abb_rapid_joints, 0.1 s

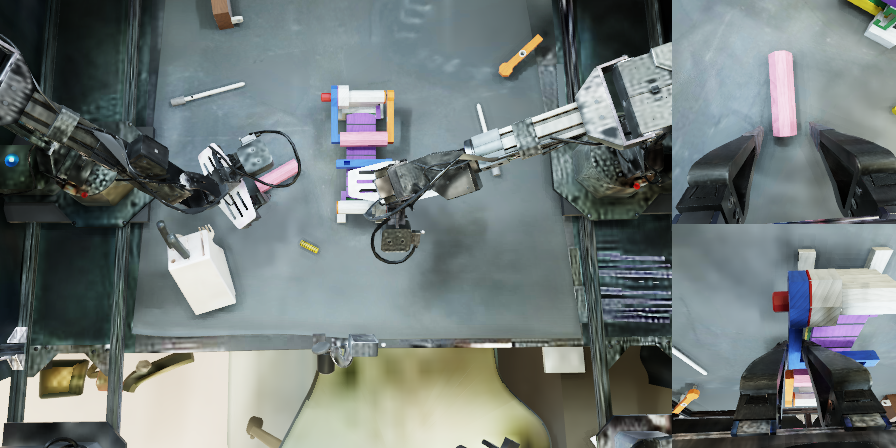R joints 12 17 9 -16 67 -70, -30 -62 70, 25 0 -97, 0 100 0, 12. L joints -23 -6 57 55 29 -100, -27 179 25, 24 -45 -86, -87 -50 2, 47. Camera -291 28 1039, 18 1 -98, -1 -100 -1
T_ROB_R: MoveAbsJ [11.8,17.1,8.7,-15.6,67.2,-70.4], vmax, fine, tool0;
T_ROB_R: g_MoveTo 11.6;
T_ROB_L: MoveAbsJ [-23.1,-6.2,57.1,54.6,28.9,-99.7], vmax, fine, tool0;
T_ROB_L: g_MoveTo 46.7;

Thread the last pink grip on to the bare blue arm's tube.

T_ROB_R: g_MoveTo 0.0;
T_ROB_L: MoveAbsJ [-22.1,-4.6,57.0,57.2,27.5,-102.0], vmax, fine, tool0;
T_ROB_L: g_MoveTo 46.9;
